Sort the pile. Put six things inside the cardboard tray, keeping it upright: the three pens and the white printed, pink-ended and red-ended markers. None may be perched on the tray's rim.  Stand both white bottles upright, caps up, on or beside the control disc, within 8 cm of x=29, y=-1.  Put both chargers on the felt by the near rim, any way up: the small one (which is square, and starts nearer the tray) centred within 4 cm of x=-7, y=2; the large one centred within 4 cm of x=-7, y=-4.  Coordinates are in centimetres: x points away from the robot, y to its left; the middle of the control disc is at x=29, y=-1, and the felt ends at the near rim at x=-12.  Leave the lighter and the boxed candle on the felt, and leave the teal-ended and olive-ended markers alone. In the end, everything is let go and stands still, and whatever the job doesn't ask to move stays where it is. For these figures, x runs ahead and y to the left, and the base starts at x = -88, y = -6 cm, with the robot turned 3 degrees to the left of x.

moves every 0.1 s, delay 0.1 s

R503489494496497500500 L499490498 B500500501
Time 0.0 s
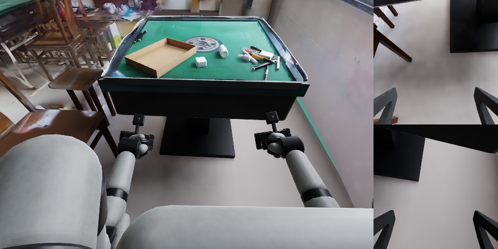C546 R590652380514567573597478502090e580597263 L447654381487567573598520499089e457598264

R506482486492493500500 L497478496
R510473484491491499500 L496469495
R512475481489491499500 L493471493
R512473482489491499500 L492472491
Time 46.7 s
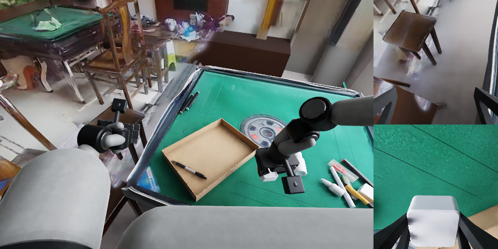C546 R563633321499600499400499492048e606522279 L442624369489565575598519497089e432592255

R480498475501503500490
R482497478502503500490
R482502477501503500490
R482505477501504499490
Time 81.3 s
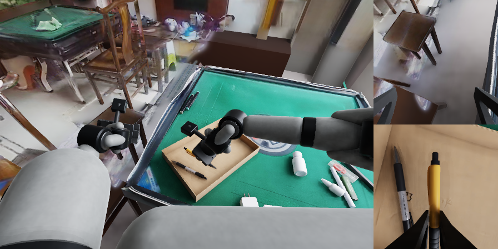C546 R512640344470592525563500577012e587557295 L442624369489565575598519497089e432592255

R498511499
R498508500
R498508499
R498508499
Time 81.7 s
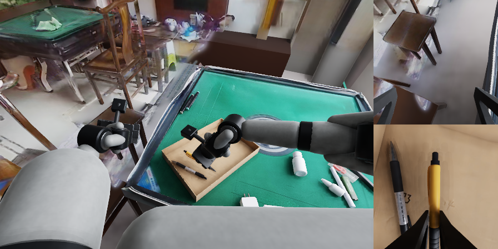C546 R512642344470592525563500577012e586559295 L442624369489565575598519497089e432592255

R498509499
R498507499
R498504499499500500514e499508497
R498502500500500500514e500507497
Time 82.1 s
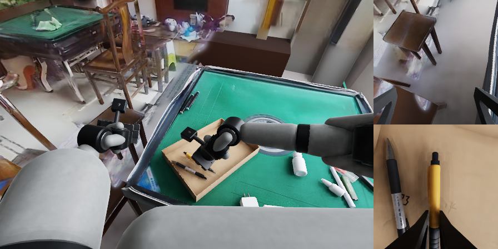C546 R512645344470592525563500577013e585560295 L442624369489565575598519497089e432592255

R498501499499501501512
R497499499
R498499499
hold
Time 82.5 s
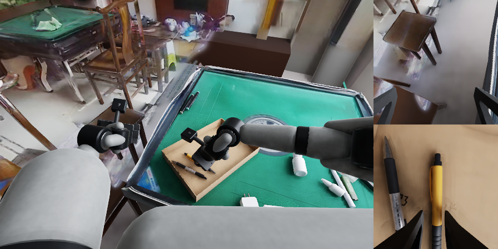C546 R512645344470592524563500577024e585561295 L442624369489565575598519497089e432592255

hold
hold
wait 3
R500488500
R500476500
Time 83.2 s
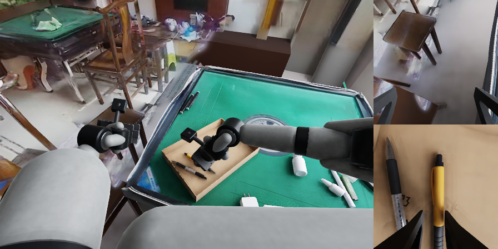C546 R510644343469592523564502577024e586560294 L442624369489565575598519497089e432592255

R506468501
R513466504
R527478499502502498500
R537490494501503498500
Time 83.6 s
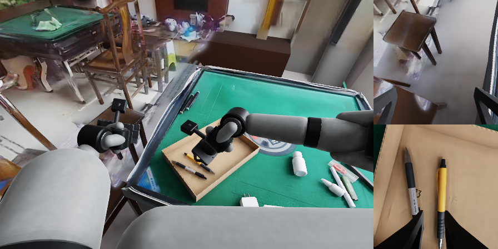C546 R513632342468592524563502577024e591556293 L442624369489565575598519497089e432592255

R542497492501503498500
R541500490500503498500e528488480
R538499490500503499500e526488480
R539500492
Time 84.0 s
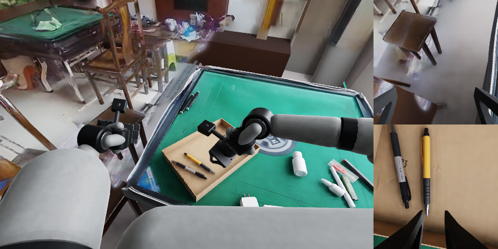C546 R528631338470592525567501574024e601550286 L442624369489565575598519497089e432592255

R540502491501503499500
R540501489
R538500489500502499500
R540500490500503499506
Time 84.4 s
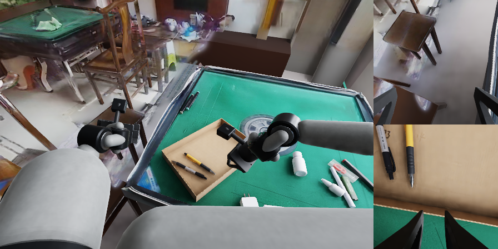C546 R542632333471592526569502572024e609544278 L442624369489565575598519497089e432592255

R540499491501503499506
R539499491501503499500
R539499490500504498500
R539499490500505498500
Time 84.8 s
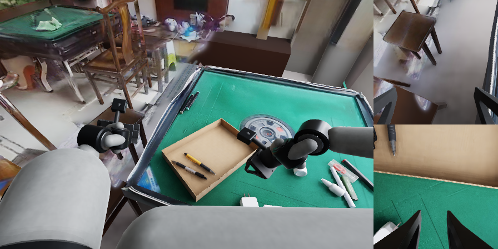C546 R556632328473592527573502568029e615536269 L442624369489565575598519497089e432592255

R538499490501505499500
R538499490501506499500
R539499489500507499500
R538499488499508499500
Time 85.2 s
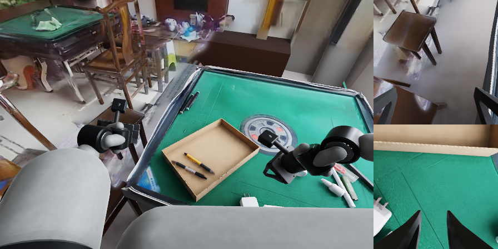C546 R570631325476592530579500562029e618529261 L442624369489565575598519497089e432592255

R538500488499509499500
R537500487499510500500
R537501486499511500500
R539502486499512499505
